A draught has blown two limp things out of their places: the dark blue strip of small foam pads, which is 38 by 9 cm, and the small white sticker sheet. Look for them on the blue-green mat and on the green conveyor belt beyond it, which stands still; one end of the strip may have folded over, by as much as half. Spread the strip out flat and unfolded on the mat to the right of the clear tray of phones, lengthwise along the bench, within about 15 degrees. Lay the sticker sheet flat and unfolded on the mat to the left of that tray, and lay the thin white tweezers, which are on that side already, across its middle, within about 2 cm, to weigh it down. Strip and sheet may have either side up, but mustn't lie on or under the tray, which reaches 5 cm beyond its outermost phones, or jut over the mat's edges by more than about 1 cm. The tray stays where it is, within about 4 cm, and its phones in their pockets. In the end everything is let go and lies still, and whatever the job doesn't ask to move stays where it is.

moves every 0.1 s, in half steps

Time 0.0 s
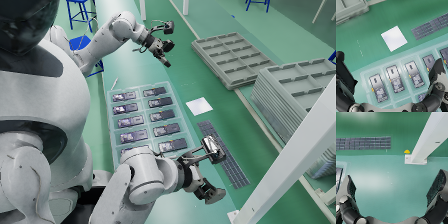C547 R530650325574561529535502406121e441659260 L506645464580560492490500401121e392654466

L519526493498492506489
L537550486498486515489
L558580473495480523474e549474527
L571596470496476526480e571472526
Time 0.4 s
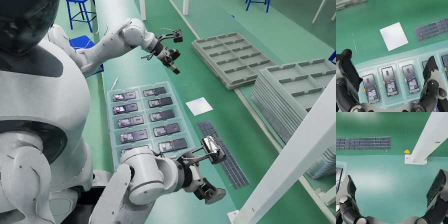C547 R530650325574561529535502406121e441659260 L515657462573569500504496400099e401652468

L577608468500476531468
L582606464497474531478
L585604459495472530468
L582604460493472529479e619484455
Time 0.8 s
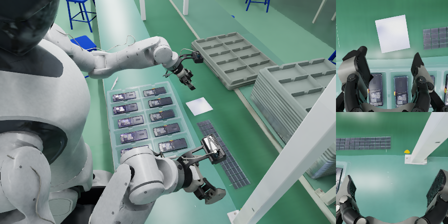C547 R530650325574561529535502406121e441659260 L530679456554583512526497403061e421651462

L579600462494476527469e610476449
L576596470498478525479
L563584471498484515487
L551574476499492509500
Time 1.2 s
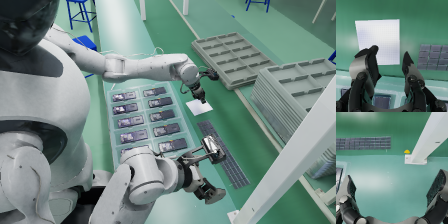C547 R530650325574561529535502406121e441659260 L544698450541590516539499408035e439648451

L529550488500496504500
L515528491
L508510498
L504504498
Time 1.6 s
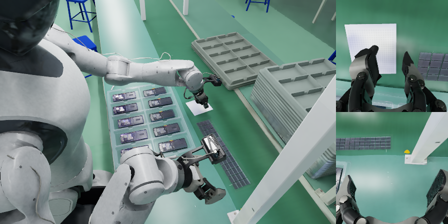C547 R530650325574561529535502406121e441659260 L547704449539591517540500408035e443647446

hold
hold
hold
L499520497
L499542497
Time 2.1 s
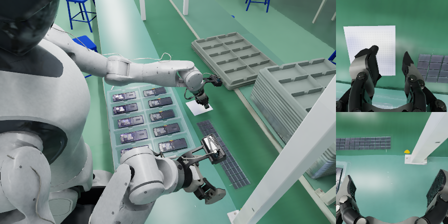C547 R530650325574561529535502406121e441659260 L548706449540590517540499408035e443647446

L495554497
L495550497
L497534498
L497524498
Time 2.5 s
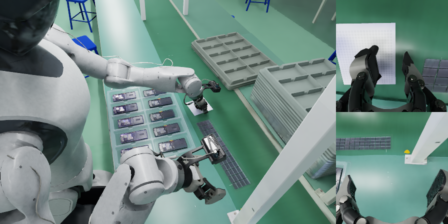C547 R530650325574561529535502406121e441659260 L548714449539590517540499408035e443649443

L497512498
L497506498
hold
hold
hold
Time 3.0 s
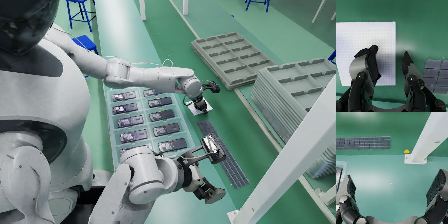C547 R530650325574561529535502406121e441659260 L547715449539590517540499408035e443649443

L498502499499500502465
L498500499499500502464
L500500500500500500477
L499500502500500500492
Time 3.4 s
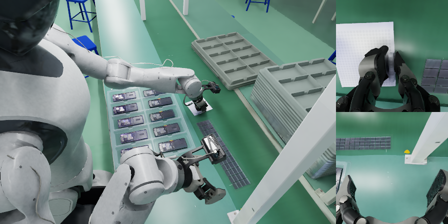C547 R530650325574561529535502406121e441659260 L547715448539591516540499408008e443649443

L499500502500500500492
L500500500500500500492
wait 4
L498474506
L495450511
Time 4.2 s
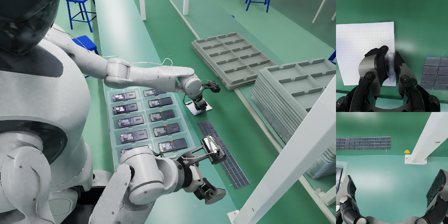C547 R530650325574561529535502406121e441659260 L546712449538591516540499408008e443648445

L493416526
L487398535
L483382553
L475380565
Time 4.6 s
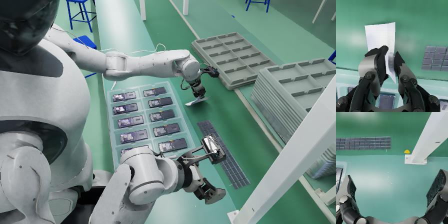C547 R530650325574561529535502406121e441659260 L542693457538591516540499408008e440645454

L471390572503506499492
L468404569503512499492e477452573
L466438564504526505492e471450572
L464466565508538510492
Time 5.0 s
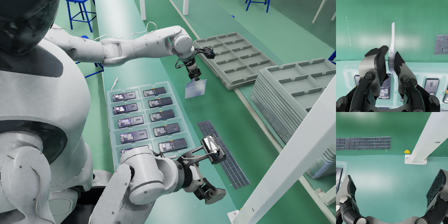C547 R530650325574561529535502406121e441659260 L535677469538592511525502403008e435637468

L462488559509544513492
L462496559509546513492
L462496559506546513492e475454543
L462496559506546513492e478446543
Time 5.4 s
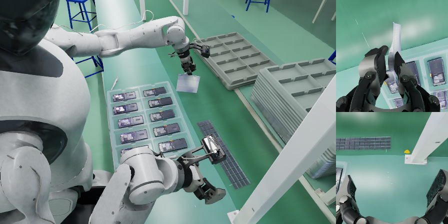C547 R530650325574561529535502406121e441659260 L527676479531595503489507401008e430630475

L460496567509546513492
L461498561508546514492
L462496559508546514492
L463496557507546512492e495456518
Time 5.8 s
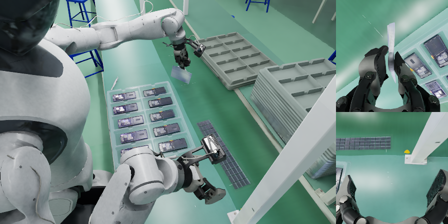C547 R530650325574561529535502406121e441659260 L519676491523597498453509412008e428623479

L462496559506546513492e498454518
L459496564508546514492
L461494558512542510492
L479496537505526508492
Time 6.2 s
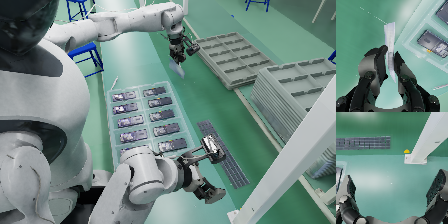C547 R530650325574561529535502406121e441659260 L514675499516599496429509430008e429613482

L461494554515530507492e511290502
L458518537507526512492e543300470
L448516548504520512492e566304440
L445486583504510512492e592302404
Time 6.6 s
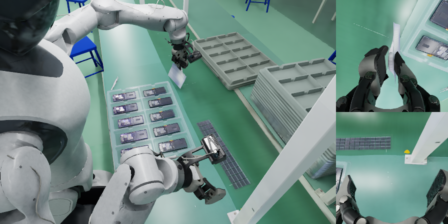C547 R530650325574561529535502406121e441659260 L516680491513599493420506441008e434598481

L426468628512522515492e622328364
L413448670518538516492e619376369
L402422713525548516492e592414397
L395398736528558516492e567448424
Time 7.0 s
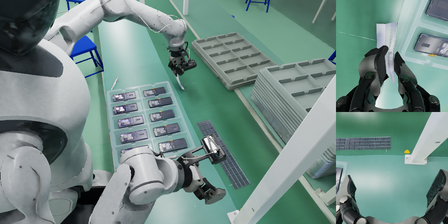C547 R530650325574561529535502406121e441659260 L510690496508599490412502452008e443589473

L382402740525554516492e540486459
L369422727521548518492e516528489
L356450693516538520492e496530510
L352486647510526521492e482528521
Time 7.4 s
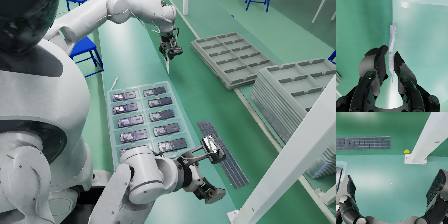C547 R530650325574561529535502406121e441659260 L495684525504600498404503471008e445589471

L365516578506512516492
L398536515503502507492
L429538474
L428540475
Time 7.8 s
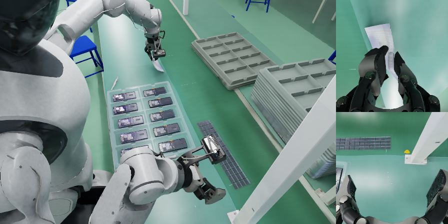C547 R530650325574561529535502406121e441659260 L474691530499600501403499475008e440584475

L425548476
L425552476
L430558477
L435560480
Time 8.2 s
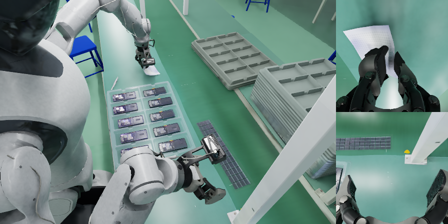C547 R530650325574561529535502406121e441659260 L461702526500600501403500475008e435581477

L446556484
L454554487e481524519
L475538491e486520515
L488524492
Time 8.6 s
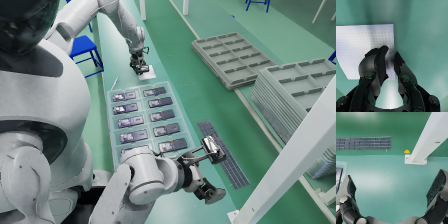C547 R530650325574561529535502406121e441659260 L453711524499600500403499474008e432585480

L497510498500500500527
L497504501500500500527
L500502500500500500521
L502500501500500500505
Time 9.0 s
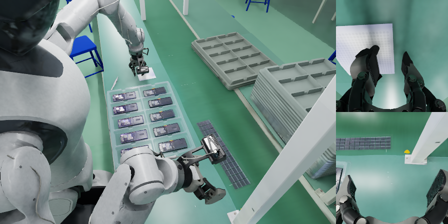C547 R530650325574561529535502406121e441659260 L453712523499600500403499474033e432585480

hold
hold
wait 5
L497480498
L495460497
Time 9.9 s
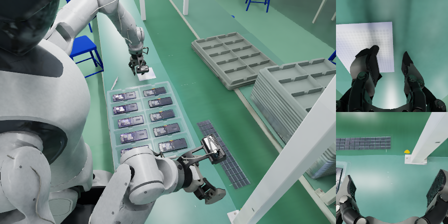C547 R530650325574561529535502406121e441659260 L452710523499600500404499474033e431583480

L464458482500514500500
L437466465500524500500
L403480448499530502500
L394488440500536500500
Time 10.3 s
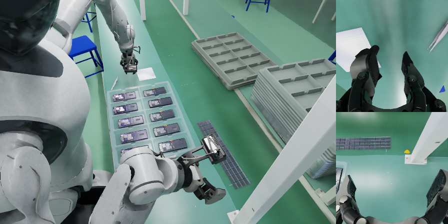C547 R530650325574561529535502406121e441659260 L439704516500600501400500493033e427572478

L384494436499536502500
L388492438499536502500
L417494455499524502500
L444496469499514502500
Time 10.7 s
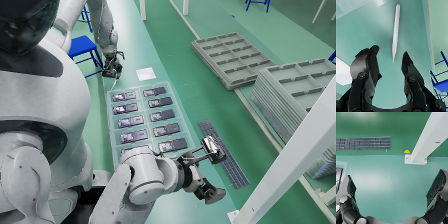C547 R530650325574561529535502406121e441659260 L421704506499600500401499513033e425566476

L477498488500508500500
L490498496
hold
hold
L505520503500504500500
